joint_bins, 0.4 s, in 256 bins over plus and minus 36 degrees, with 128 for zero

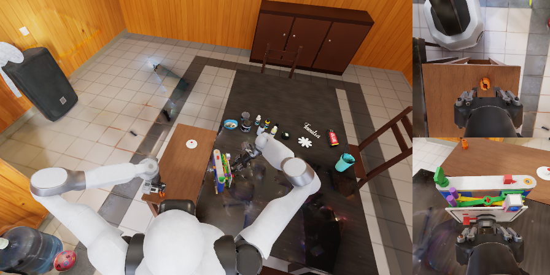R joints -126 -49 61 70 64 12 -67, 526 -245 65, -6 50 -86, 99 12 -1, 36. L joints -60 -38 101 -121 16 -34 56, 375 180 64, 8 -2 -100, 20 98 0, 38. Camera -119 -62 1162, 63 -1 -77, 1 -100 2

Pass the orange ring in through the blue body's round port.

128 128 128 128 128 128 128 0 138 125 129 131 137 134 123 113
